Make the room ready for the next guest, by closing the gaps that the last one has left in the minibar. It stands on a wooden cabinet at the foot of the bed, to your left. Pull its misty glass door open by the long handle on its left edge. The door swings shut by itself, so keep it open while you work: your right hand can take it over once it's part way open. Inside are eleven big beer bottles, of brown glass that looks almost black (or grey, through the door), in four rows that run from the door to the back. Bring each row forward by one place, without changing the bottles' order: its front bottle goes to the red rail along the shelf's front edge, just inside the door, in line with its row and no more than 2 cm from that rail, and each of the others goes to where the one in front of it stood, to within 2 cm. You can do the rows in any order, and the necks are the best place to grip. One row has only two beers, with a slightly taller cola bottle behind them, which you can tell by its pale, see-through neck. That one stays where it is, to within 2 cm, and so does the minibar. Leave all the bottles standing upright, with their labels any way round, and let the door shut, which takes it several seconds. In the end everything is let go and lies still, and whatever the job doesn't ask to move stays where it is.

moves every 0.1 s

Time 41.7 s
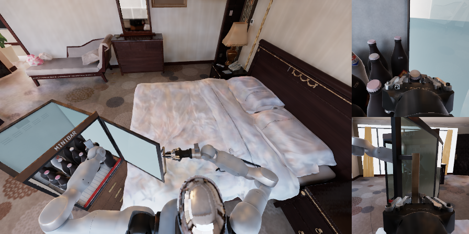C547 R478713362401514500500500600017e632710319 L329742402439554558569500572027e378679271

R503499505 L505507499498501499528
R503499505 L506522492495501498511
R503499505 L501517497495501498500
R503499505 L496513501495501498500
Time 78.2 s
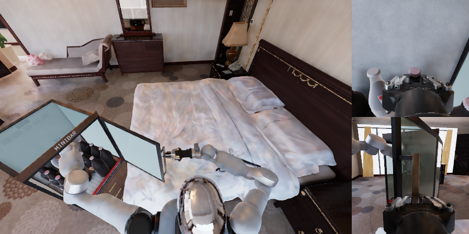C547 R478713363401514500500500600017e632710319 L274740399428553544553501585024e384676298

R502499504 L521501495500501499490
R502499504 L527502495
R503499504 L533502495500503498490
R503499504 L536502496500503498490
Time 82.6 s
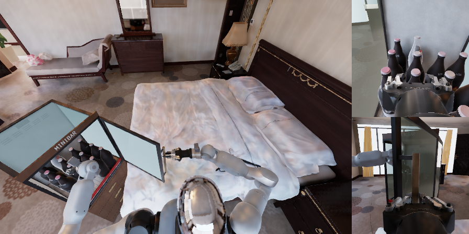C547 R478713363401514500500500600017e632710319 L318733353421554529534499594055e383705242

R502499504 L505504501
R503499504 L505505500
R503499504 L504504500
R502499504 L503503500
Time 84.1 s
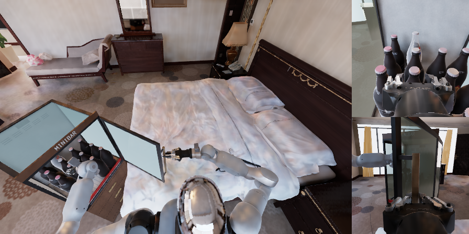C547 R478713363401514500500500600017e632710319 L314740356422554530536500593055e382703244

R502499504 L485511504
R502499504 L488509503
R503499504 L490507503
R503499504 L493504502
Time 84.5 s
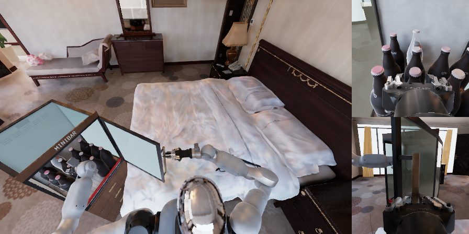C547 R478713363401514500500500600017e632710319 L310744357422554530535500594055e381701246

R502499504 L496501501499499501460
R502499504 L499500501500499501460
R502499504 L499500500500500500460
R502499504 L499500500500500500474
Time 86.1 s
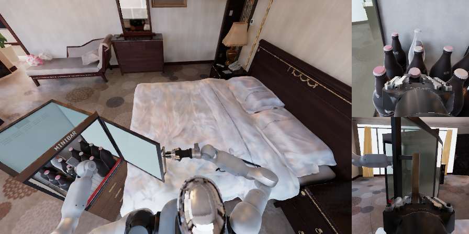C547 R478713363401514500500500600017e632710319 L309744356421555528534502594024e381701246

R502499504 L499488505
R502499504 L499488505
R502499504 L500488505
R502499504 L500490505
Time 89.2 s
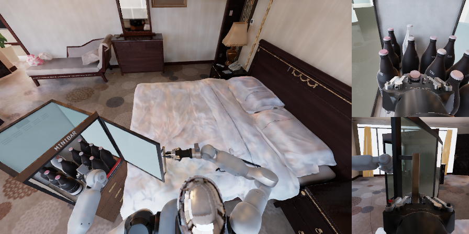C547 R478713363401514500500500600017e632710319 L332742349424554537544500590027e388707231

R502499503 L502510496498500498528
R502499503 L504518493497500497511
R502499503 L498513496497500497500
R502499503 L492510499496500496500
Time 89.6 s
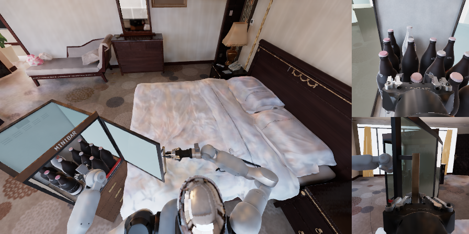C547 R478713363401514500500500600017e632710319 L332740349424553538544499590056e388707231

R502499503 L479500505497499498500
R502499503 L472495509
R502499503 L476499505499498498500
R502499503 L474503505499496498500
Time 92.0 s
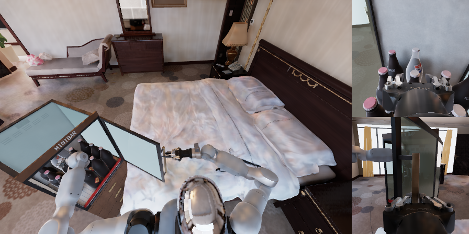C547 R478713363401514500500500600017e632710319 L297732364420553527532500595056e378692256

R502499503 L500511495
R502499503 L500509496
R502499503 L500506497
R502499503 L500503498
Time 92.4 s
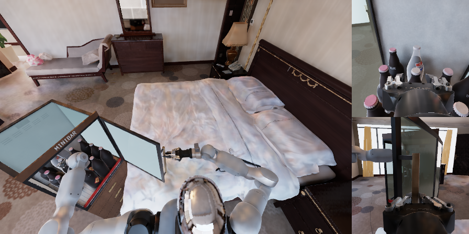C547 R478713363401514500500500600017e632710319 L297734363420554526532501595056e378692256

R502499503 L500502499
R502499503
R502499503
R502499503
R502499503
R502499503 L495505502
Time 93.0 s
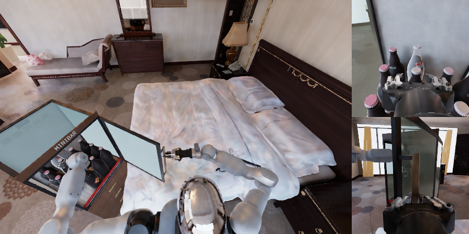C547 R478713363401514500500500600017e632710319 L296735363420554526532501595056e378692257

R502499503 L489510505
R502499503 L484515507
R502499503 L483515507
R502499503 L485513504
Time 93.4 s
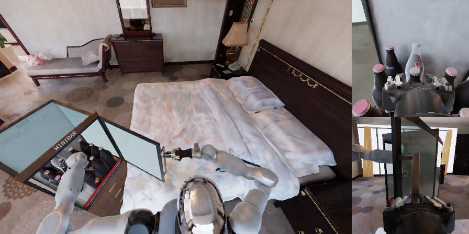C547 R478713363401514500500500600017e632710319 L291740366420555526532500595056e378689261

R502499503 L487510503
R502499503 L490508504
R502499503 L492506503
R502499503 L495504502
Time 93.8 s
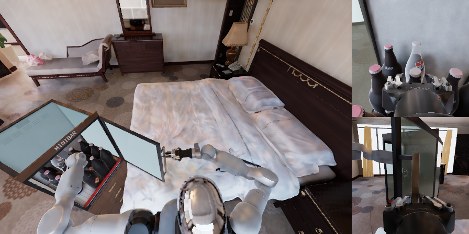C547 R478713363401514500500500600017e632710319 L288743367420555526531501595056e377686264

R502499503 L498501501500500501460
R502499503 L500500501500500501460
R502499503 L501500501500500500460
R502499503 L501500501500500500473
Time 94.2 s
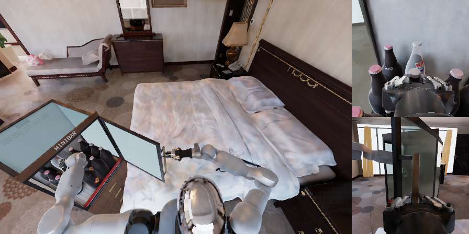C547 R478713363401514500500500600017e632710319 L287744368420554526531501595024e377686265

R502499503 L501500501500500500477
R502499503 L501500501500500500477
R502499503 L501500500500500500477
R502499503 L501498500
R502499503 L500495500
R502499503 L500493500501500501490
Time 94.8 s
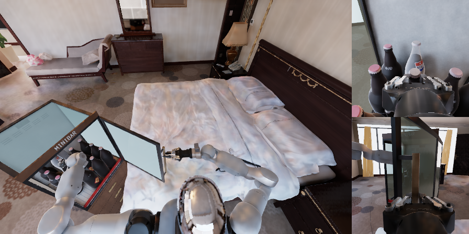C547 R478713363401514500500500600017e632710319 L287744368420554526532501595024e377686265

R502499503 L499490500
R502499503 L498489500
R502499503 L497488501
R502499503 L497488503
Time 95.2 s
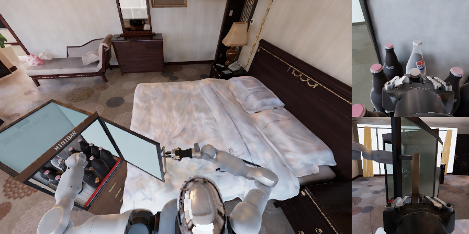C547 R478713363401514500500500600017e632710319 L288744367420555525531502595024e377687264

R502499503 L497488504
R502499503 L497488504
R502499503 L497488504
R502499503 L497488504
R502499503 L497489505
R502499503 L498491505
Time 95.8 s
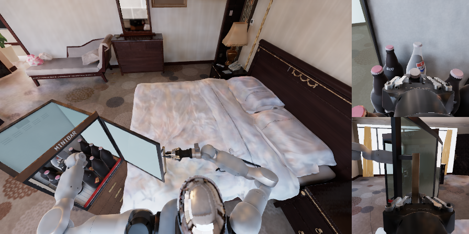C547 R478713363401514500500500600017e632710319 L287742367420554525531501595024e377687264

R502499503 L499494503
R502499503 L499496502
R502499503 L500497502
R502499503
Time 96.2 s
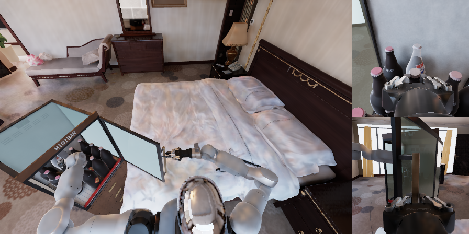C547 R478713363401514500500500600017e632710319 L287741367420553526531501595024e377687264

R502499503
R502499503
R502499503
R502499503
R502499503 L501500500
R502499503 L502500499
R502499503 L507500497
R502499503 L512501494499501499490
R502499503 L519502491
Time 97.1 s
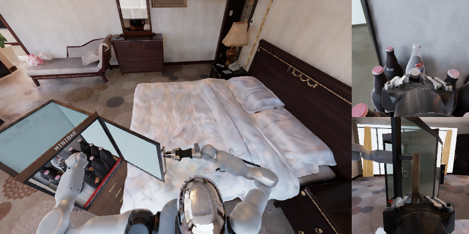C547 R478713363401514500500500600017e632710319 L290740366420553526531501595024e378689261

R502499503 L524502490
R502499503 L529502490500502498490
R502499503 L532502491500503498490
R502499503 L530502491
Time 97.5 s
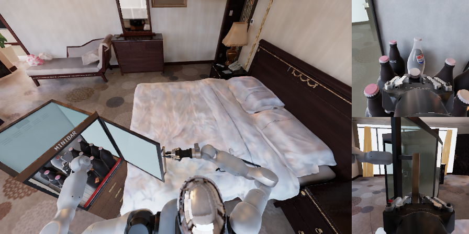C547 R478713363401514500500500600017e632710319 L299741361421555527532501595024e379693254

R502499503 L528501491
R502499503 L523501493500502499490
R502499503 L519501495
R502499503 L512502497
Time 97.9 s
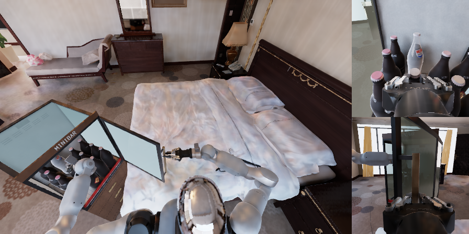C547 R478713363401514500500500600017e632710319 L308741358422555528534500594024e380697248

R502499503 L506504497
R502499503 L503506498
R502499503 L502509498
R502499503 L502510499
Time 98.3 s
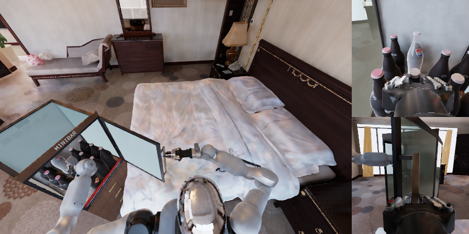C547 R478713363401514500500500600017e632710319 L309742358421555528534500594024e380697248

R502499503 L502509499
R502499503 L501507498498501500533
R502499503 L501506499498501500533
R502499503 L503508498498501499528
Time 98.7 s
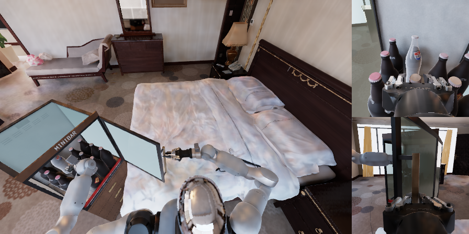C547 R478713363401514500500500600017e632710319 L308739360420552530534499594050e380697248

R502499503 L504517493497500497510
R502499503 L509512491497500497500
R502499503 L514506489497500497500
R502499503 L520491484498499498500
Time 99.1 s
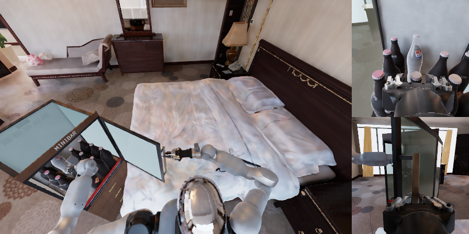C547 R478713363401514500500500600017e632710319 L310739358421553529534500594055e380698247

R502499503 L524483478498497498500
R502499503 L515491471499493499500
R502499503 L505501470499492499500
R502499503 L500509471498492498500
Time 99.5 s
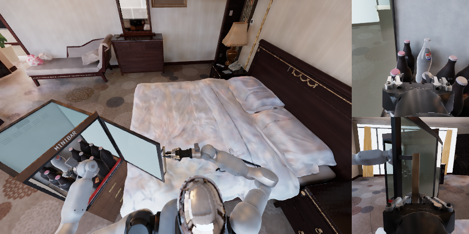C547 R478713363401514500500500600017e632710319 L314732346418553520523500597055e382701242

R502499503 L500508476499494498500
R502499503 L502508486499497499500
R502499503 L501509487498497499500e500495496
R502499503 L501509487498497499500e500493496
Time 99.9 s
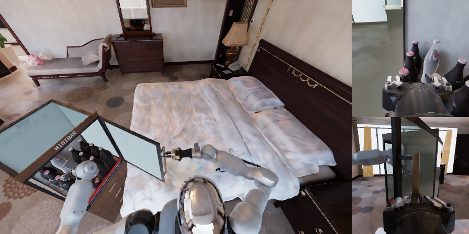C547 R478713363401514500500500600017e632710319 L313732341417553515517499599055e383701240

R502499503 L501509486497497499500
R502499503 L502510488497497498500
R502499503 L501510489498498498500
R502499503 L501509489498498498500
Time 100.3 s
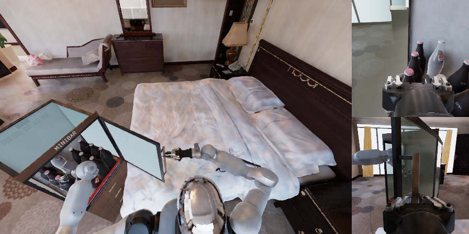C547 R478713363401514500500500600017e632710319 L312732338416553512513499599055e383700240

R502499503 L501509488498498499500
R502499503 L501509489498498499500e500492496
R502499503 L502510492498499498500e500492497
R502499503 L502509496497500498500
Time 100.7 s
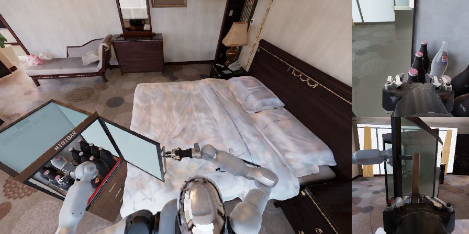C547 R478713363401514500500500600017e632710319 L312732335416553510510499599055e383699239

R502499503 L502509497
R502499503 L502509496
R502499503 L502509495
R502499503 L502509495
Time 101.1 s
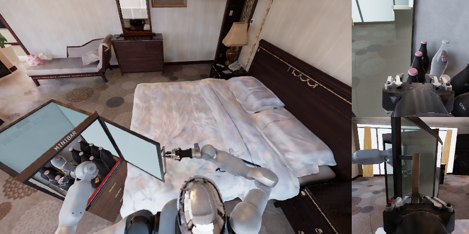C547 R478713363401514500500500600017e632710319 L312733335416553509511500599055e383698239

R502499503 L501507496
R502499503 L501505498
R502499503 L501503499
R502499503 L500502499
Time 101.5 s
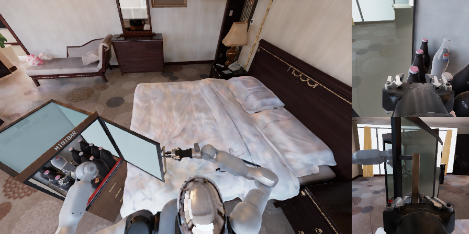C547 R478713363401514500500500600017e632710319 L313734335416554509511501599055e383698239

R502499503
R502499503
R502499503
R502499503
R502499503 L494505501
R502499503 L487511501
R502499503 L481515501
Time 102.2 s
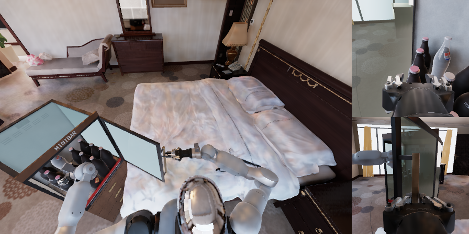C547 R478713363401514500500500600017e632710319 L309737335417555509511501599055e383698239

R502499503 L480515502
R502499503 L483512501
R502499503 L486509501
R502499503 L489508501
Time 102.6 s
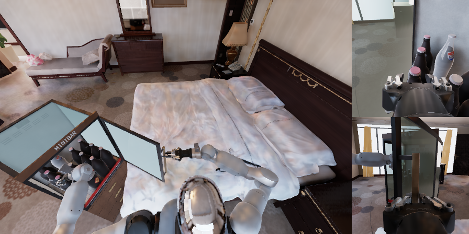C547 R478713363401514500500500600017e632710319 L304742336417555509511501599055e382697241

R502499503 L491506501e498492503
R502499503 L494503501e498492502
R502499503 L497499502500500501460
R502499503 L499498502501500501460
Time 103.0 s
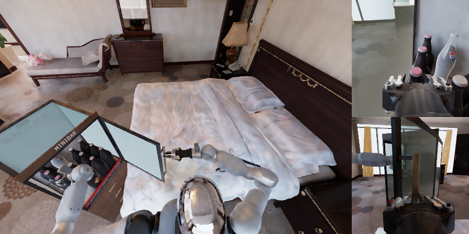C547 R478713363401514500500500600017e632710319 L301744336416554508511501599038e381695242

R502499503 L500498502501500500460
R502499503 L500499501500500500470
R502499503 L500499501500500500470
R502499503 L500499500500500500470
R502499503 L500497500
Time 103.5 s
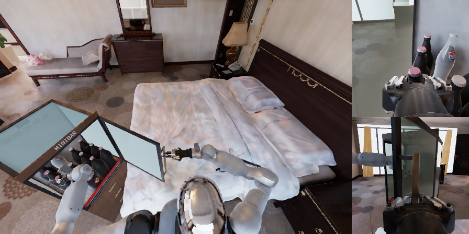C547 R478713363401514500500500600017e632710319 L301744336417554509511501599031e381695242

R502499503 L500496500500500501490
R502499503 L499494500
R502499503 L499493500501500502490
R502499503 L499491501
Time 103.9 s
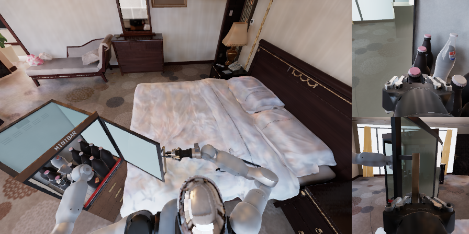C547 R478713363401514500500500600017e632710319 L301744336417554508511501599031e382695241

R502499503 L499489501501500503490
R502499503 L498489502501500503490
R502499503 L498488503501500503490
R502499503 L498488504e499494501
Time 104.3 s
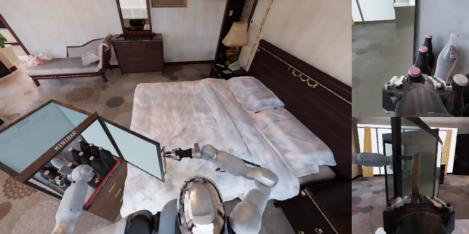C547 R478713363401514500500500600017e632710319 L302744334416554508510502599031e382695241

R502499503 L498488505e499493501
R502499503 L498488507502501501490
R502499503 L498488507
R502499503 L497487506
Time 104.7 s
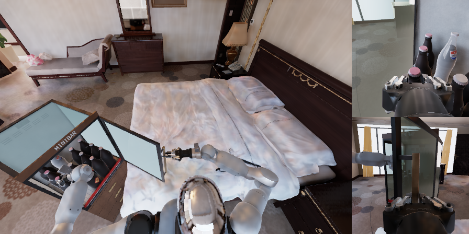C547 R478713363401514500500500600017e632710319 L302744335417555508511502599031e381694241

R502499503 L497487505502500501490
R502499503 L498490504
R502499503 L498491504
R502499503 L498491505
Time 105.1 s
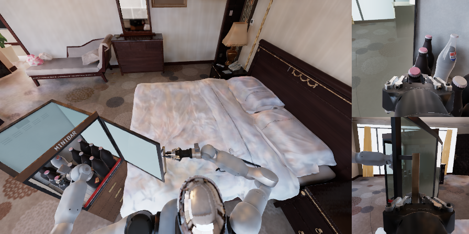C547 R478713363401514500500500600017e632710319 L301742335417555508510501599031e381694241

R502499503 L498493504
R502499503 L499496502
R502499503
R502499503
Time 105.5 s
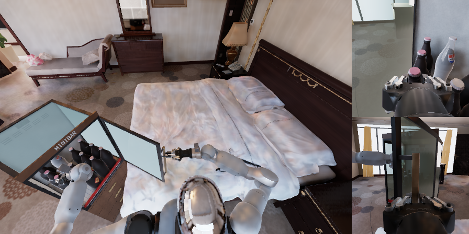C547 R478713363401514500500500600017e632710319 L301741336416554509511501599031e381694241

R502499503
R502499503
R502499503
R502499503
R502499503
R502499503
R502499503
R502499503 L501500500
R502499503 L503500499
R502499503 L505500498500501500490
R502499503 L509500497500502500490
